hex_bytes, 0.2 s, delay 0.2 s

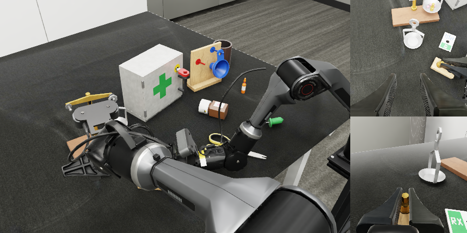R -73 634 543, -98 14 -10, -10 0 100, 10. L -146 484 441, -26 77 58, 91 0 40, 31. Camera 685, 0 64 77, 100 1 0

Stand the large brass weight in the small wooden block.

8177F58027FF820801FB7800800800800800800B37
